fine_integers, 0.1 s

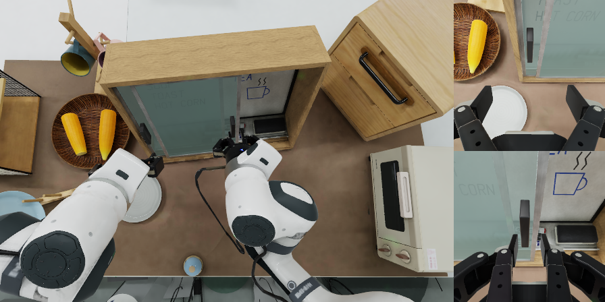R 620 -20 214, 63 5 -77, 11 -99 2, 32. L 545 234 283, 46 5 -89, 12 -99 0, 88. Camera 472 21 891, 15 -2 -99, 0 -100 2
62009,-2002,21426,-29391,-1777,-10498,3185,54475,23401,28280,-30206,-1756,-7386,8760

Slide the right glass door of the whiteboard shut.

63741,-1142,20564,-29084,-1669,-10599,3167,54490,23406,28294,-30185,-1754,-7405,8746
